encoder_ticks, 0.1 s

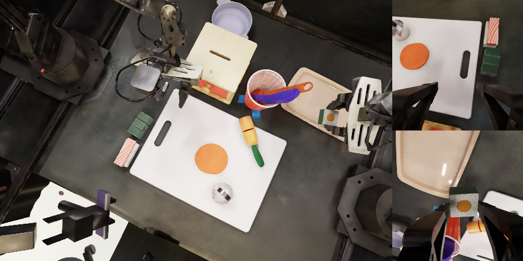R joints -27 -21 43 -5 57 139, 133 -233 133, 16 14 -98, -94 -28 -20, 35. L joints 19 0 28 -35 67 119, 5 131 123, -52 -17 -84, -15 98 -11, 56. Camera -137 -9 707, 18 8 -98, 43 -90 0
1735,1806,2537,1996,2693,3629,35,2270,2052,2371,1646,2813,3399,56

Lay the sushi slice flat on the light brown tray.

1655,1891,2488,2024,2696,3608,0,2230,2039,2406,1711,2803,3394,58
